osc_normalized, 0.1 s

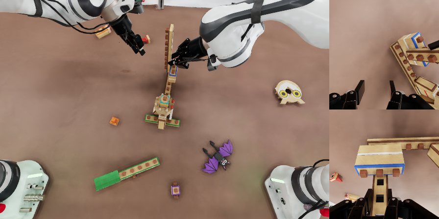R 488 -45 154, 12 68 -72, -99 15 -1, 31. L 540 102 137, -20 -45 -87, -62 -63 46, 47. Camera 5 1 790, 37 -2 -93, 2 -100 3

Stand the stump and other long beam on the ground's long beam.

[0.000, 0.000, 0.000, -0.004, 0.000, -0.001, 1.00, 0.000, 0.000, 0.000, 0.000, 0.000, 0.000, -0.04]
